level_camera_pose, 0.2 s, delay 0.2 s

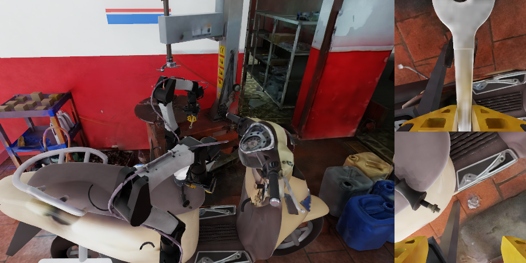R 17 657 624, 9 97 24, 93 0 -38, 53. L -31 711 1270, 2 100 2, 99 -1 -14, 9. Camera 817, 0 53 85, 100 0 0
R504664406509597524593500462053 L492678568502600502599499486009

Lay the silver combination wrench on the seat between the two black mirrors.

L502678537500600500558500418000
